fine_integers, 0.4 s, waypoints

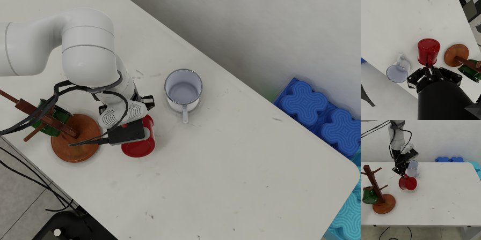R 527 45 137, 1 3 -100, -93 36 0, 14. Camera 525 -193 885, 13 20 -97, 84 -55 0
52679,4497,13691,-17700,25716,276,1421

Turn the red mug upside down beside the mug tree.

52337,4406,10956,-19706,28475,-4120,0
